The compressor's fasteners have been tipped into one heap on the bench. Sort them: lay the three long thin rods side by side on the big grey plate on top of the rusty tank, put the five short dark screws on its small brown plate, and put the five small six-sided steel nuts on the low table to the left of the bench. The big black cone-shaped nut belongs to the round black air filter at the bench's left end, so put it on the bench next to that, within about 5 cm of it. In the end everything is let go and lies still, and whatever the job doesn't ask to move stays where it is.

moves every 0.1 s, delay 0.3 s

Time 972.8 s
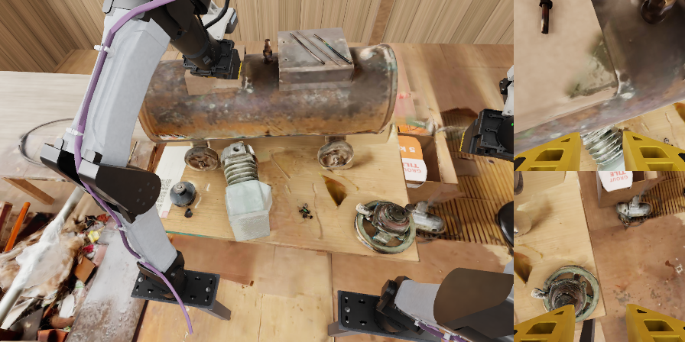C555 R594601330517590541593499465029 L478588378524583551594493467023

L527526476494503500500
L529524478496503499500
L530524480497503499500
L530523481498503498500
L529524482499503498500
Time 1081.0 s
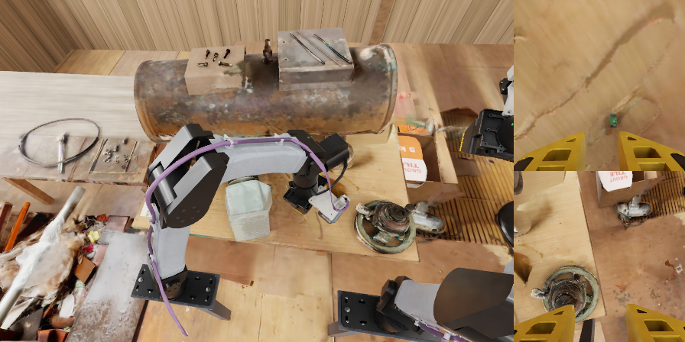C555 R594601330517590541593498464029 L521664334512599498434507425017

L496515498498499504500
L495515498498499504500
L495515498497499504500
L495514497497499504500
L495514497497499505500
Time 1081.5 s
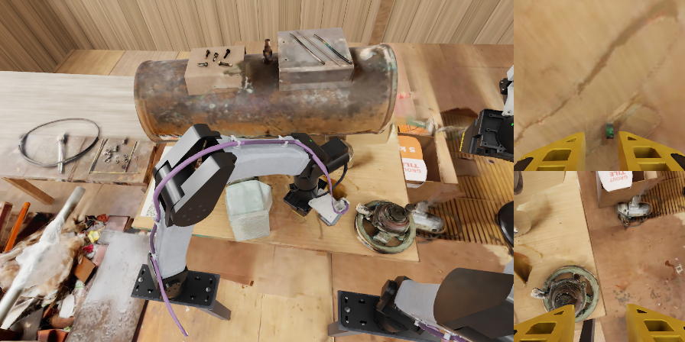C555 R594601330517590541593498464029 L521667334510599497434504425017

L495512498498499504500
L495509498498499503500
L496507499499499503500
L496507499499499503500
L496507499499499503500
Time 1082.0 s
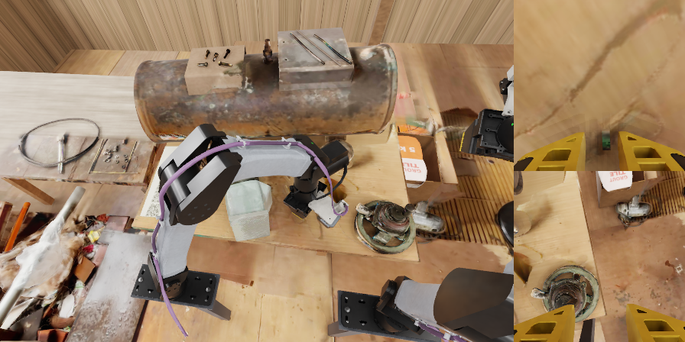C555 R594601330517590541593498464029 L520670334508600496434502425017

L496507499499499503500
L496506499
L497505499
L498502499
L498501500
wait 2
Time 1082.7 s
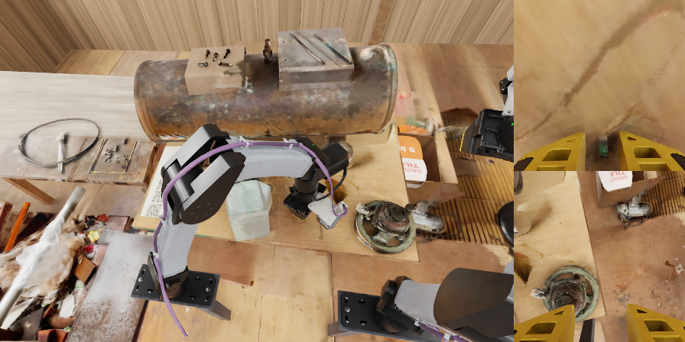C555 R594601330517590541593498464029 L520671333506600495434500425017

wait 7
L498500500500500500495
L498500500500500500495
L499500500500500500495
L499500500500500500495
L499500500500500500495
L499500500500500500495
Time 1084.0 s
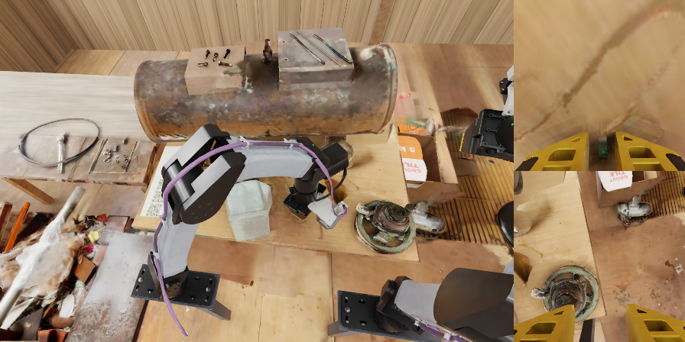C555 R594601330517590541593498464029 L520671333506600495434500424012

hold
hold
hold
hold
L500495500501500499507
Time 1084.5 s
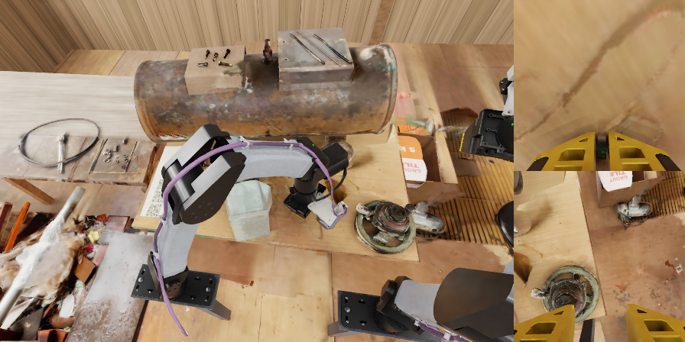C555 R594601330517590541593498464029 L520671333506600495434500424004

L502490501502500498500
L503480502503500495500
L505471503504500493500
L503451503505500492500
L502434503506500490500
L502436503505500491500
L504445504505501492500
L505463504504501494500
L504475503503501495500
L506479504503501495500
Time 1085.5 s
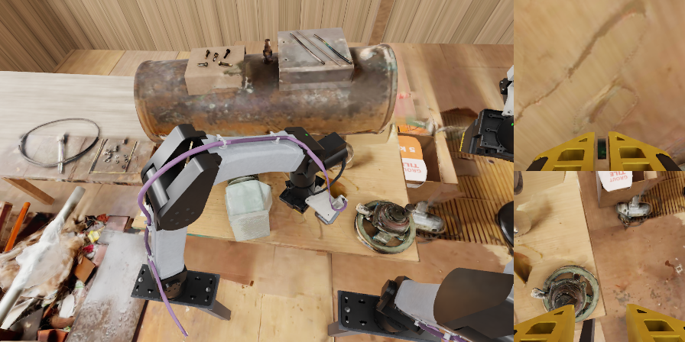C555 R594601330517590541593498464029 L518659333510599497435505425004

L508479505503501494500
L508479505504501494500
L509479505504501493500
L509480505504500494500
L507484505503500495500
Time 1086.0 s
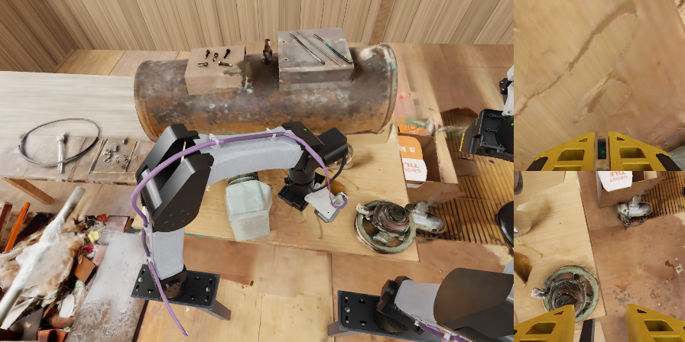C555 R594601330517590541593498464029 L517657332509600497434504425004

L505492503501500497500
hold
L499502500
L499502499
L499502500
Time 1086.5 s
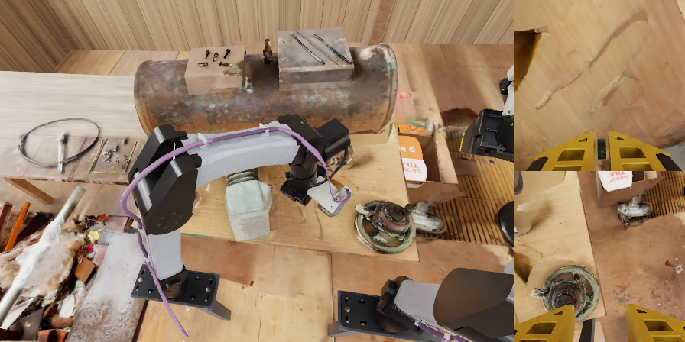C555 R594601330517590541593498464029 L520651333515599500435510425004

L499502500
L499502500
L499502500
L499502500
L499502500
L500502499
L500502499
L500502499
L495490506500496500500
L490479514500492500500
L481462524500486498500
L474450530501481497500
L464446527501477496500
L457445523501476496500
L450450517501475497500
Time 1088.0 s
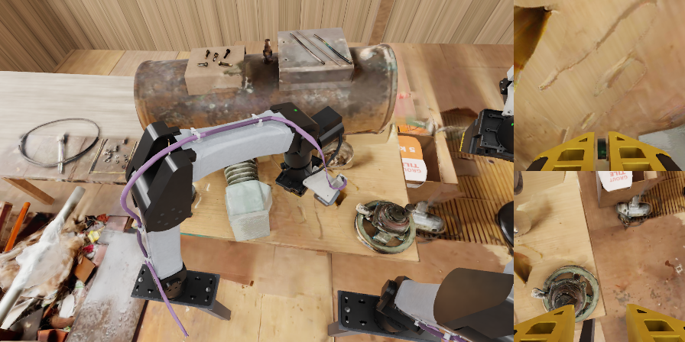C555 R594601330517590541593498464029 L516646339515599501441510420004

L447456515501474497500
L449466510501476497500
L454472507501477498500
L460478505501480498500
L460483503501480498500
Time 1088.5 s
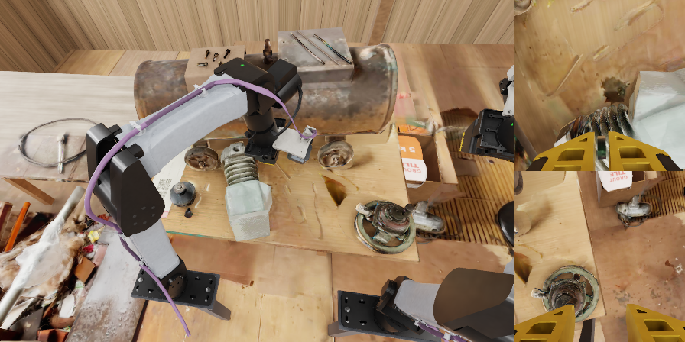C555 R594601330517590541593498464029 L498627351518598509468514406004

L458486503501479498500
L456489501501478498500
L455492500501478498500
L455495499500478498500
L456496499501477498500
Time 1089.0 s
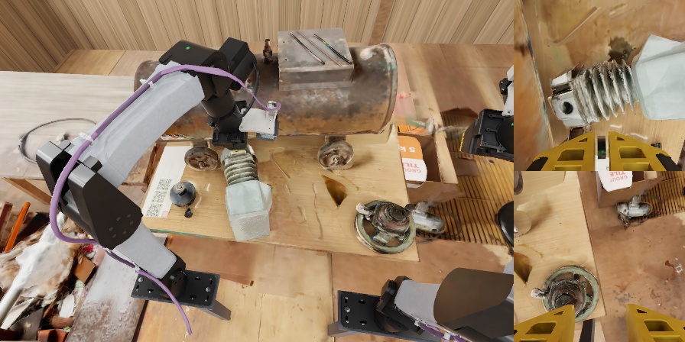C555 R594601330517590541593498464029 L481619355519597516494517402004

L456497498501477498500
L457497497501476498500
L457496497501476498500
L457497497501475499500
L457497497500475499500
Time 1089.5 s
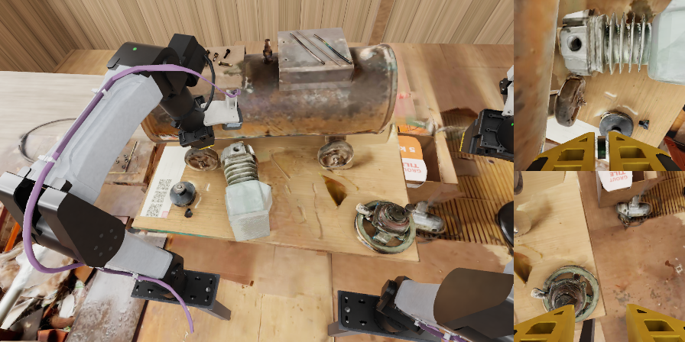C555 R594601330517590541593498464029 L462615356515596523523519405004

L457497497500474499500
L457496498500474499500
L457493499500474499500
L457490501501474499500
L457486504502474499500
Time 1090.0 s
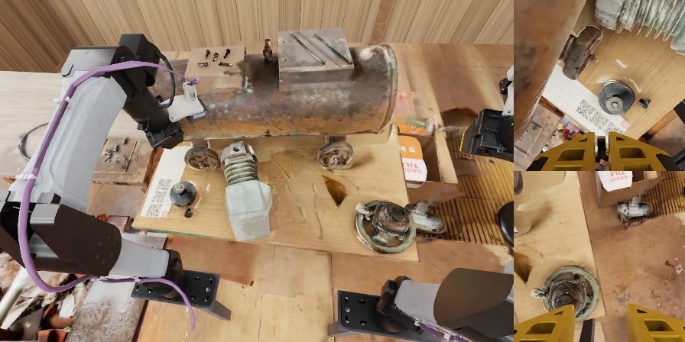C555 R594601330517590541593498464029 L443613356509596527552519417004

L457486508501475499500
L457490511500475499500
L457494513498477499500
L458496514498477498500
L457497516499479499500
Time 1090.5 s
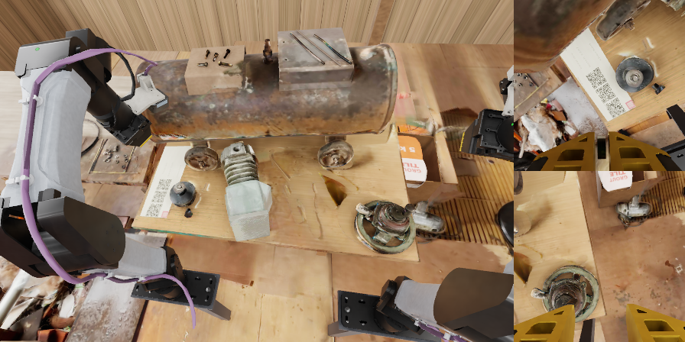C555 R594601330517590541593498464029 L425608356501595530577518439004

L457499518499480499500
L457501519499481499500
L458505521499482499500
L458509521499483499500
L459511521498483499500
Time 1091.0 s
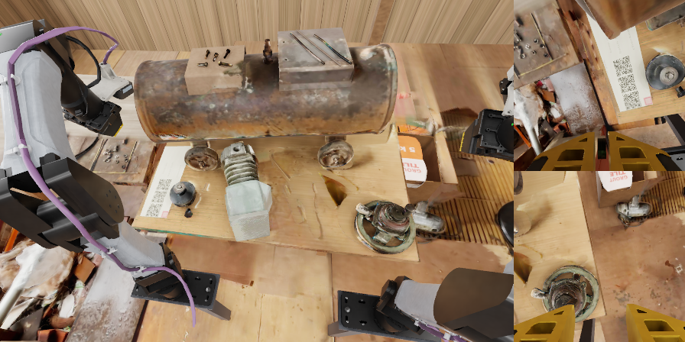C555 R594601330517590541593498464029 L407606362496596528591515461004

L459516522498484499500
L460520522498485499500
L460523521497486498500
L461526522498487499500
L463530522498488499500
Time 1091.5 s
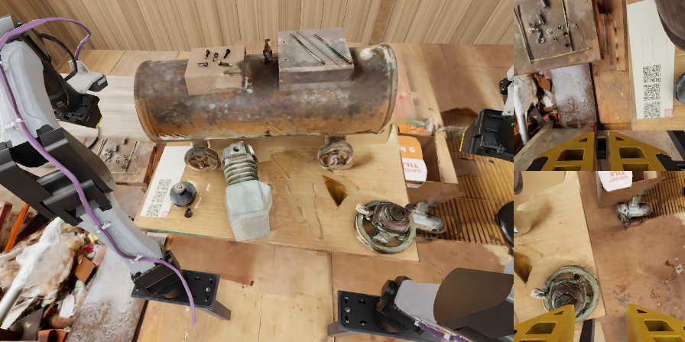C555 R594601330517590541593498464029 L391609369493597525597512479004

L466533521497489499500
L466534524498490500500
L467536525499490500500
L467538525499491501500
L468539526500491502500
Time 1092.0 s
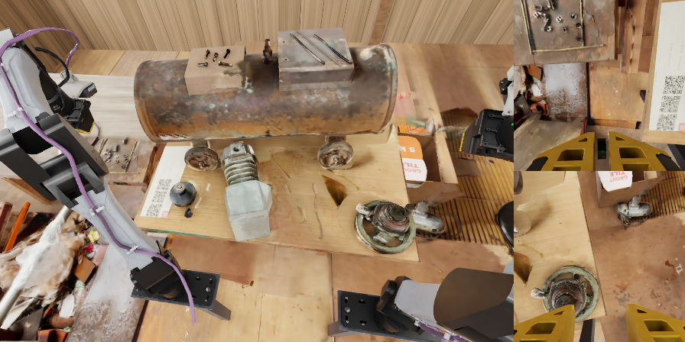C555 R594601330517590541593498464029 L379620375495598519599507490004

L468540527501492502500
L470542526501492502500
L470543526502492503500
L472545526502493503500
L473546526502493503500
